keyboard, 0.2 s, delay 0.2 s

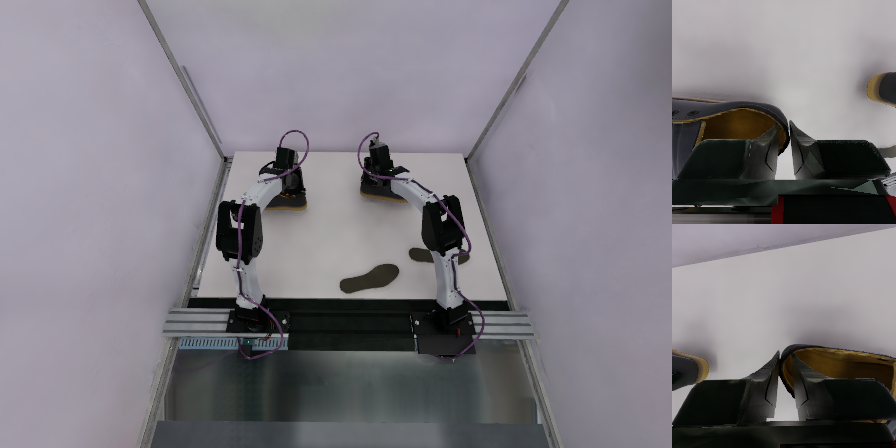R 116 844 706, -24 64 73, 96 27 7, 15. L -136 845 635, 21 80 56, 96 -27 2, 13. Camera 946, 0 87 50, 100 0 0

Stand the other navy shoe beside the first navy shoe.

R> d6 f4 s19 q8 x15 L> d10 f2 s17 e8 x13
